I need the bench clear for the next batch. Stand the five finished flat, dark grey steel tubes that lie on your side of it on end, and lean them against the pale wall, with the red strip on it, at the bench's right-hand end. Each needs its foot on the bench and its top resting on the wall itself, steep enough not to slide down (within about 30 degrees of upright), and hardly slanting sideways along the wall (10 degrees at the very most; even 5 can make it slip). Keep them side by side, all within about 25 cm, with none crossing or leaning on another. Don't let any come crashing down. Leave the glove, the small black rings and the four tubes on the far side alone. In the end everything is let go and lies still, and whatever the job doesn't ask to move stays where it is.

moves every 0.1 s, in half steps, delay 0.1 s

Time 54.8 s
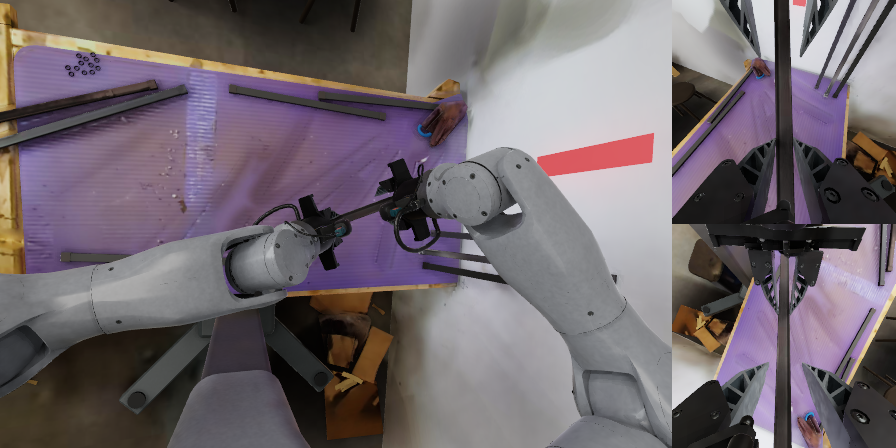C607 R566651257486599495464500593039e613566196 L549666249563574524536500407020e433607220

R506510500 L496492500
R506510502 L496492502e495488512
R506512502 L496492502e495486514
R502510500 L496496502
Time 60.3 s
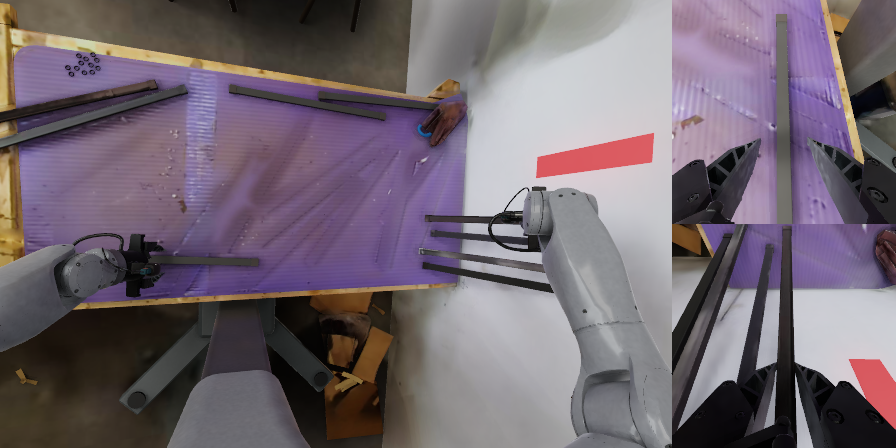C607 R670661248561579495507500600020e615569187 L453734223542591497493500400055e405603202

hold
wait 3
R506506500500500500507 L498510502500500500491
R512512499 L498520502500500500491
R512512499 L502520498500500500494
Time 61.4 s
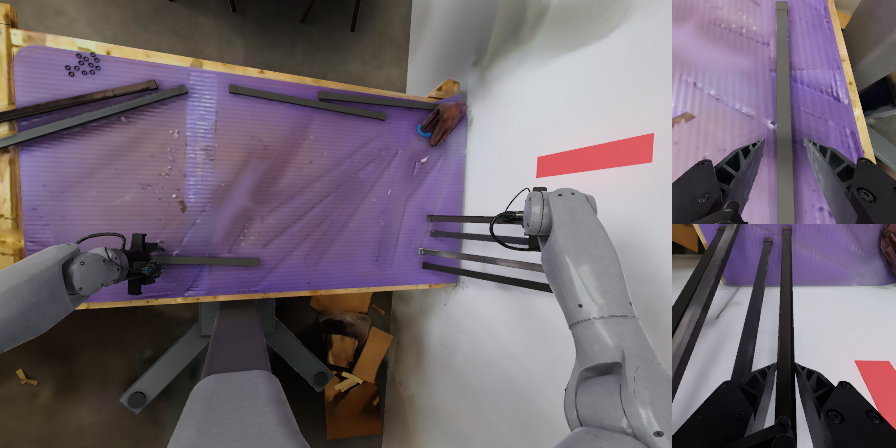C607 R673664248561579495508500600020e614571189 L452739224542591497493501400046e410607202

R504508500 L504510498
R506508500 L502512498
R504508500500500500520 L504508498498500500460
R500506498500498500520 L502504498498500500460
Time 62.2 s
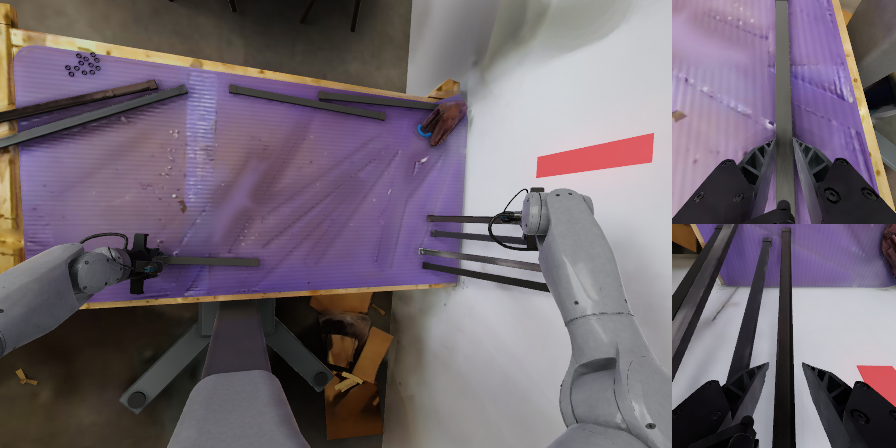C607 R674666248560580496507500600039e614572190 L452741224542591497493500400020e412609202

R504498496
R500496496 L500494500
R496494496 L502490500
R494494496 L502488502
R494494498 L502488504
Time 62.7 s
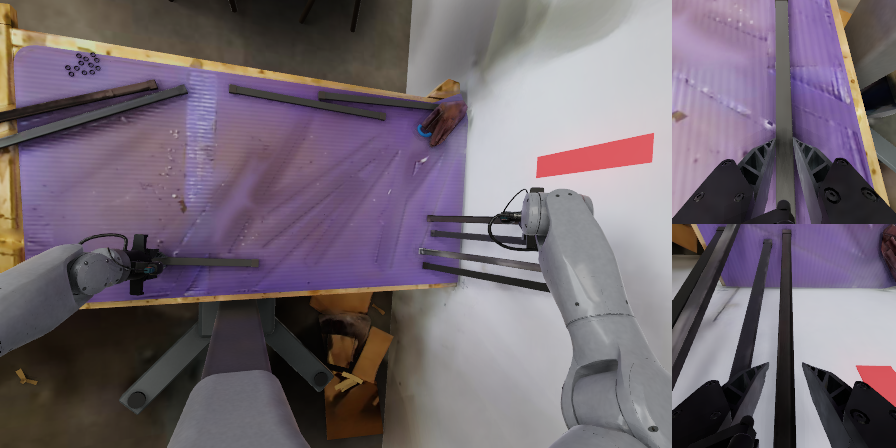C607 R673665248560580496507500600039e614571189 L452740223542591497493500400020e411608202

R494494498 L500490502
R494494498 L500490502
R498494500 L500494502
R498494500 L500492504
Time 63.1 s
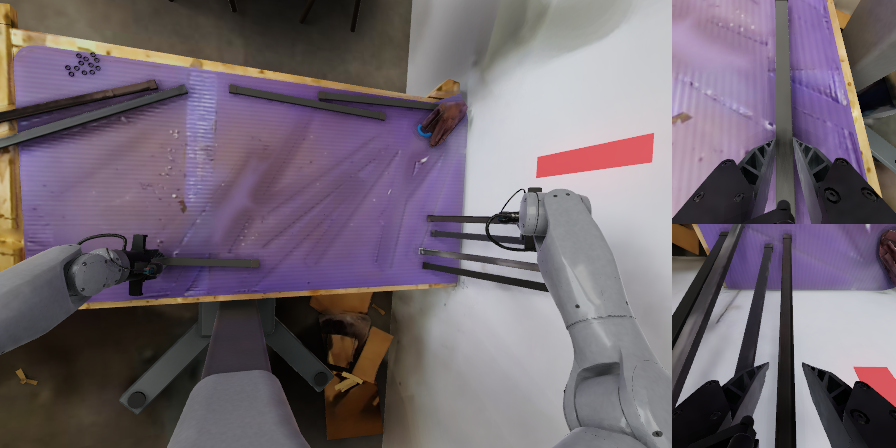C607 R671665248560580496507500600039e614571189 L452738223542591497493500400020e409606202

R496494500 L500490502
R496492500 L500490502
R496492500 L500490502
R496492500 L502490504
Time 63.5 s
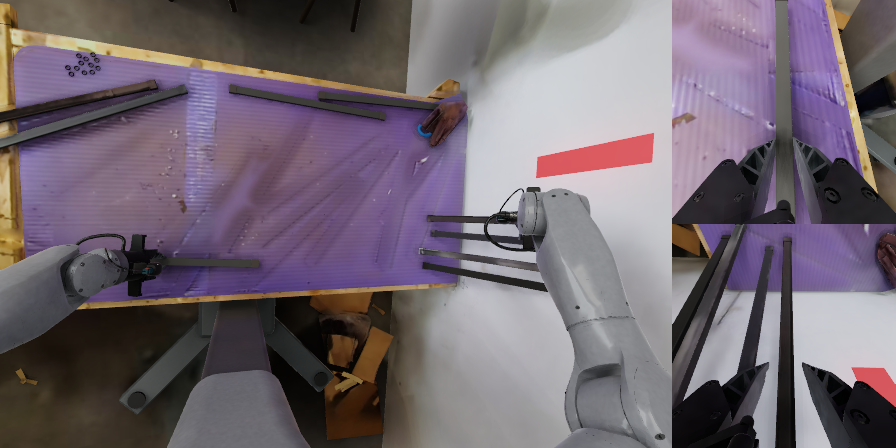C607 R669664248560580496507500600039e615570188 L452737223542591497493500400020e408605202

R494492500 L502490502
R496492500 L502490502
R500494500 L500494502
R502494500 L500496502
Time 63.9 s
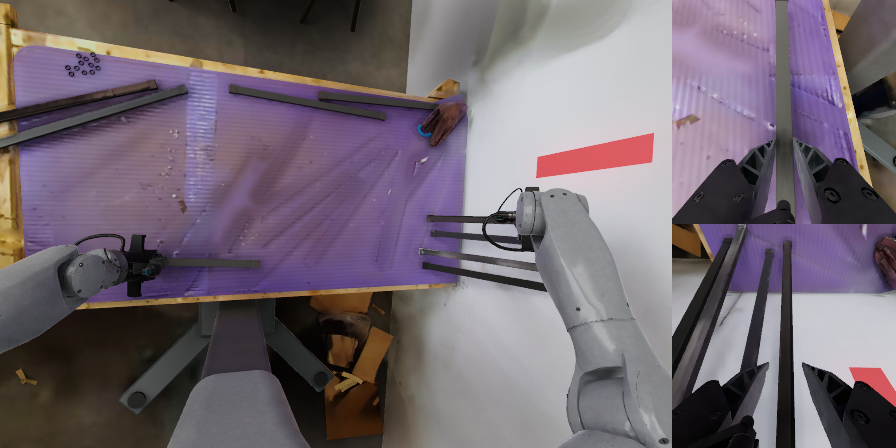C607 R668664248560580496507500600039e615570188 L452735223542591497493500400020e406604202

R504496500
R504496500
R504496500
R504496500
R504496500
R504496500
hold
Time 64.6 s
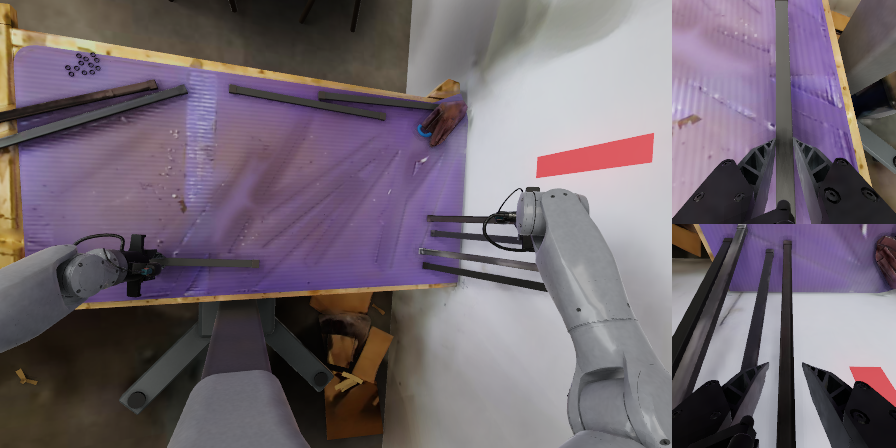C607 R668663248560580496507500600039e615570188 L452735223542591497493500400020e406604202

hold
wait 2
R477504510500498504500e498500504
R414514535502494520500e499500508
R328522561503488542500e497498514
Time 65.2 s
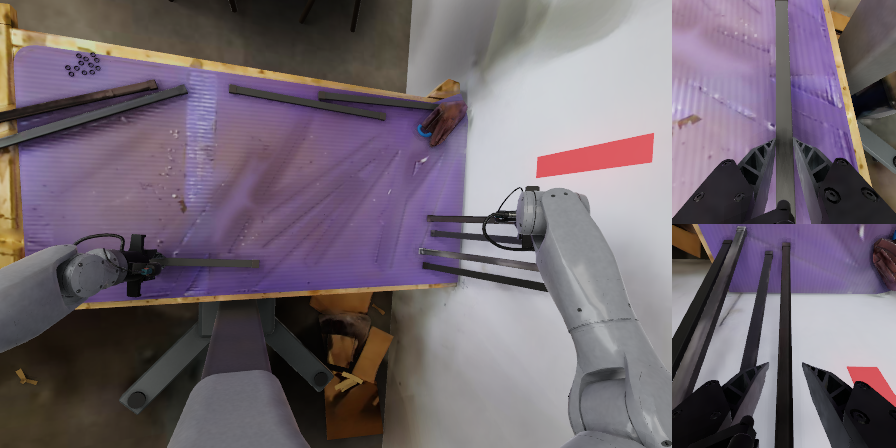C607 R665664249558581496506500600039e615569188 L452735223542591497493500400020e406604202

R249514580502478558500e496496522
R199492574499468566500e494496527
R183462549495462569500e492494529
R198438513491458563500e492492529
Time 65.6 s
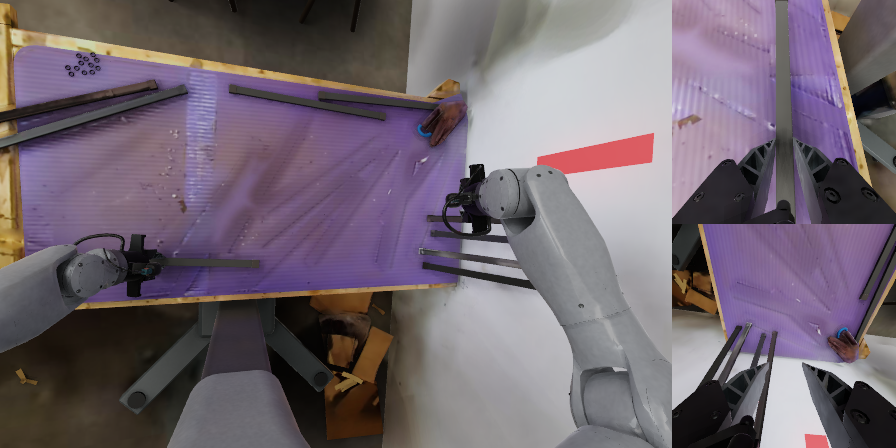C607 R607663261515599501489500599039e614568192 L452735223542591497493500400020e406604202

R242426484490456553500e494490527
R305432469491462539500e496490520
R382454473494474523500e495494514
R449480488499488508500e497500508
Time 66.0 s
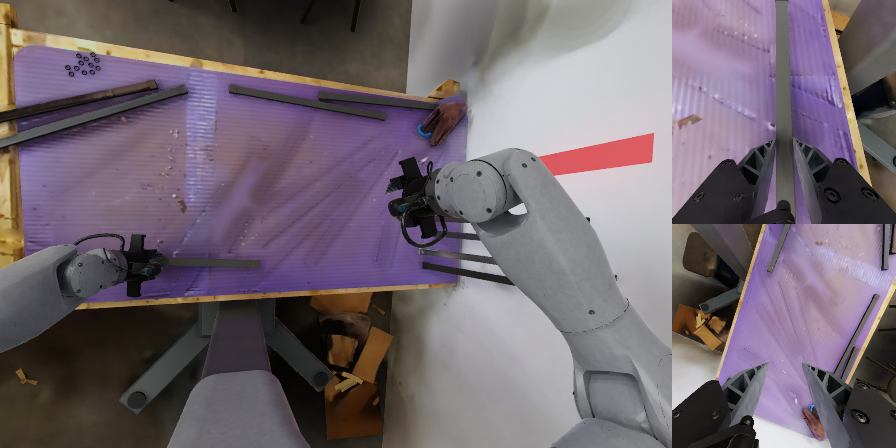C607 R568650257486599495465500594039e613566195 L452735223542591497493500400020e406604202

R484496495
R494502498
R496504496
R496502498
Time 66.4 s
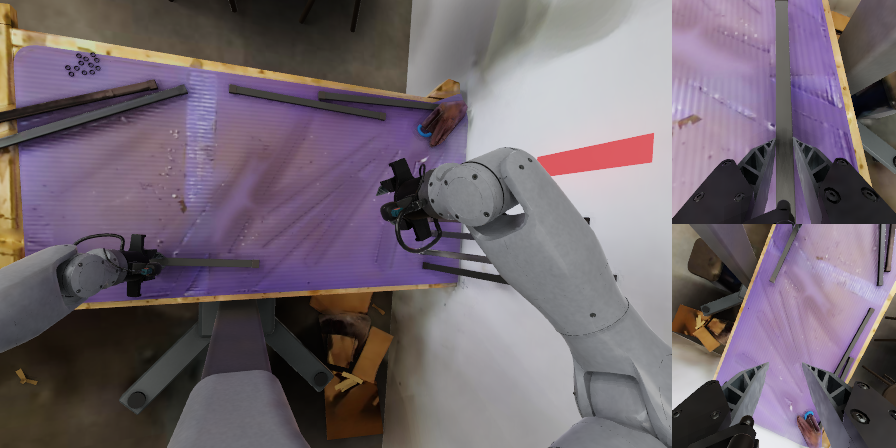C607 R566650257486599495464499593039e613566196 L452735223542591497493500400020e406604202

R496502498
R496502498
R496502498
R496502498
R496502498
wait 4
L521496510502498496490e504504502
L579484534505490490490e514508505
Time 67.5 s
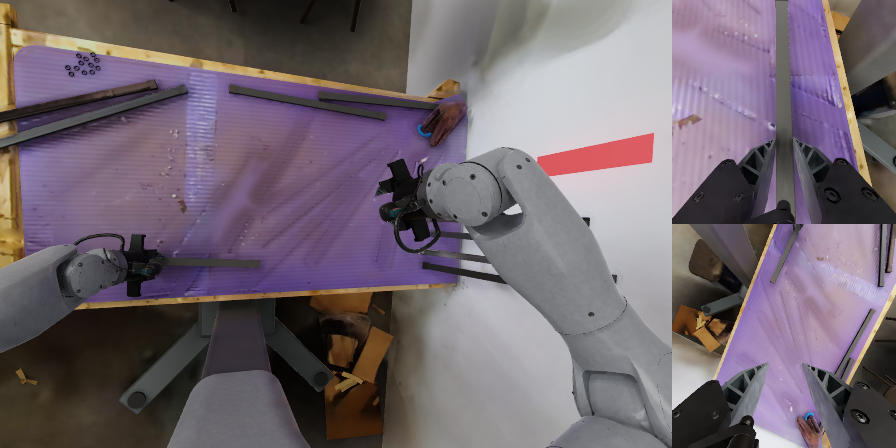C607 R566650257486599495463500593039e613566196 L453735224542591497493500400020e407605202

L657460560511480481490e527516510
L727426579514472473490e539522515
L761388584511470467490e547526516
L771350581509470463490e556526518
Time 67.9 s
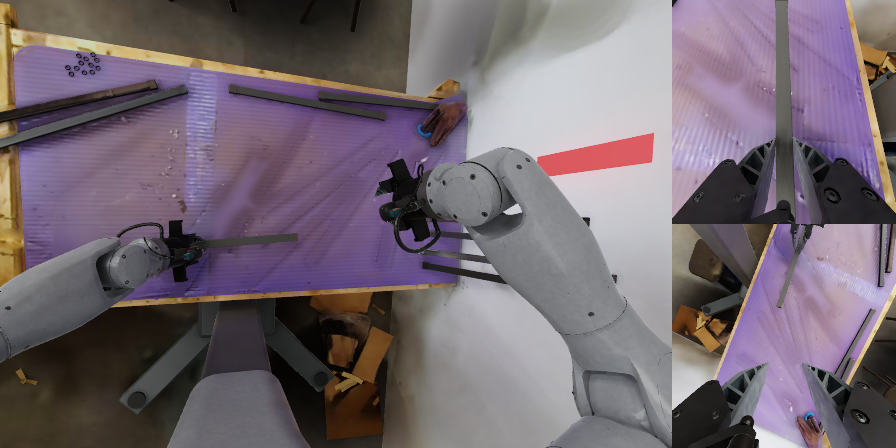C607 R566650257486599495463500593039e613566196 L491722239554583513513508401020e413608204

L760320568505470461490e560524517
L730306546501476466490e560522517
L693306527500482470490e555518516
L650322514500488474490e549514512
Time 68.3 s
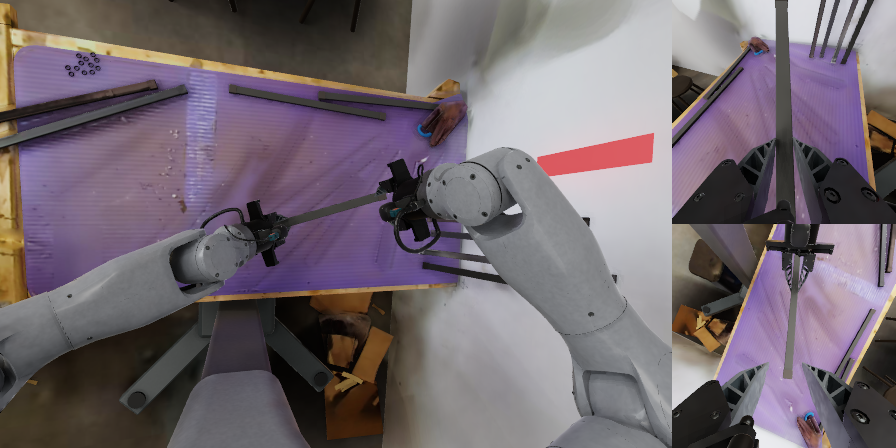C607 R566650257486599495463500593039e613566196 L531691249565571525532505405020e422612207

L607356504498492480490e539510507
L562408499499496486490e524506504
L526460498500500494490e510502501
L506494500
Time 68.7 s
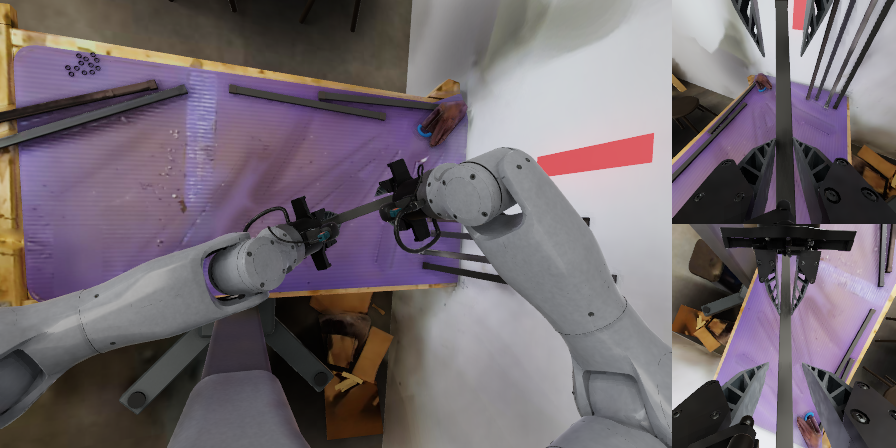C607 R566650257486599495463500593039e613566196 L549667250572563528536500407020e429614209

hold
hold
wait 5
R502504500 L498496498
R504508500 L496494498
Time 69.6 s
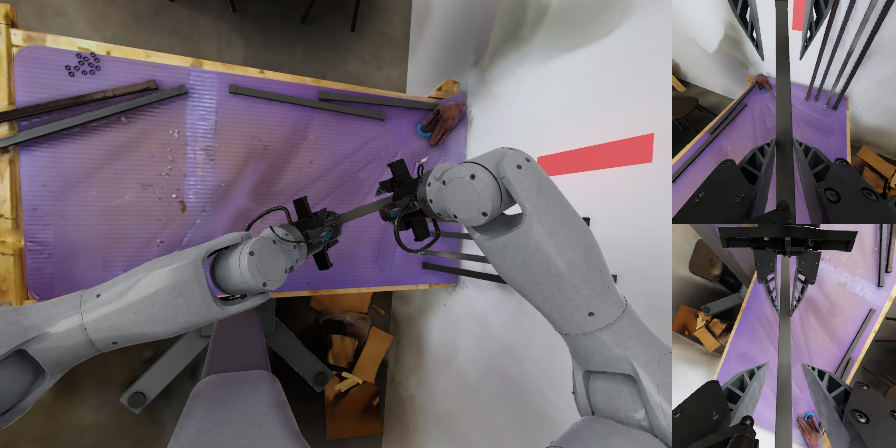C607 R566650256486599495464500593039e613566196 L550666250572563528536500407020e430614209

R504510502 L496492498
R504510500 L494492500
R504510500 L496492498
R504510500 L496492500
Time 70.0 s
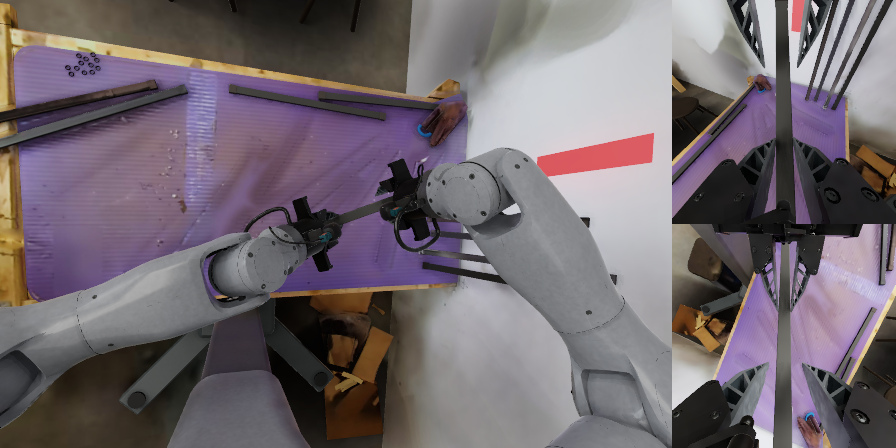C607 R567652257486599495464500593039e613567196 L549665250572563528536500407020e429613209

R504510500 L494492498
R502506500 L494494500
R502508500 L496496500
R502508500 L496494498
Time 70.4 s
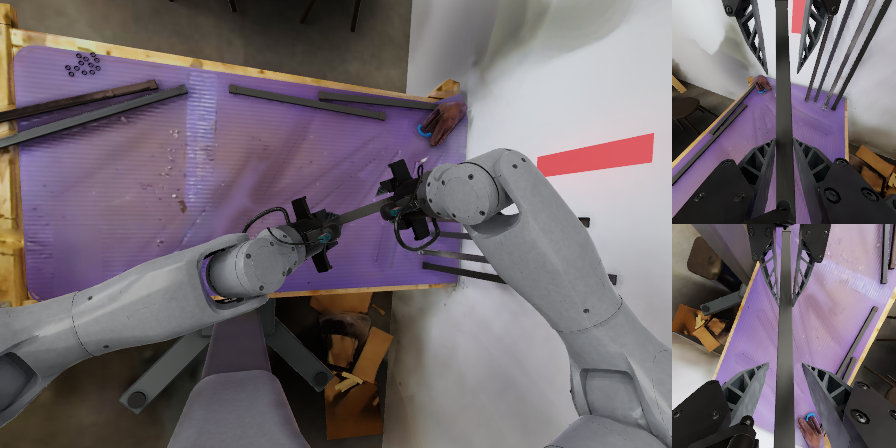C607 R567653257486599495464500593039e613567196 L549663250572563528536500407020e428613208

R504510500 L496492498
R502506500500500500461 L496496500
R500504500500500500461e500492504
R500502500500500500475e500492504
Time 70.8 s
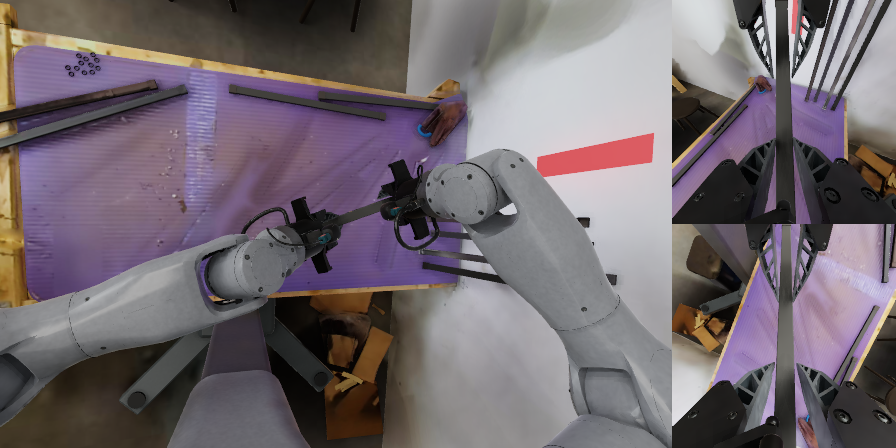C607 R568654257486599495464500593019e613567196 L548663249572564528536500407020e428613208

R500500500500500500482
R500500500500500500481
R500500500500500500481
L500498500500500498537
L500498500500500498537
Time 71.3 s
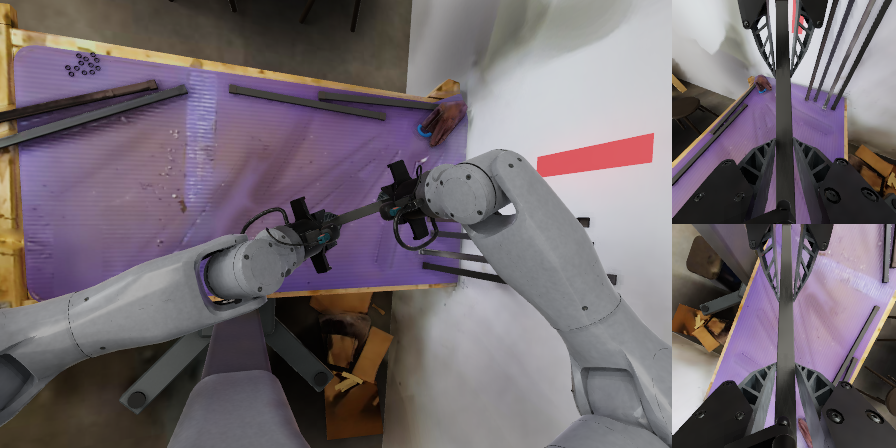C607 R568655257486599495464500593020e613566197 L548662250573563528536500407026e427613208

L498502498500500500530
L498506498500500502510
L498506498
L498506498
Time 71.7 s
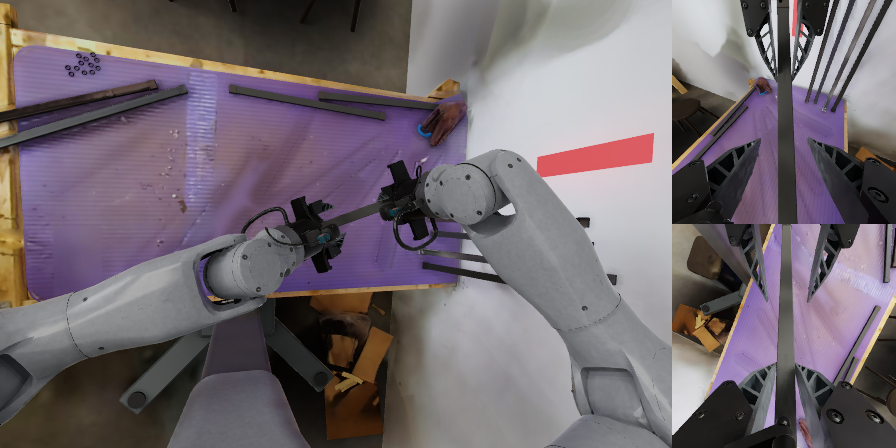C607 R568655257486599494464500593020e613566197 L548662250573562528537500407055e427613208

L498506498
L498506496
L500504496
L500504496
L500502496
L500502496
L500502496
L500504498
L500504498
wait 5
R513504507500502498490e500500500
R548516522503508490490e498502502
R595530541508516479490e498506502
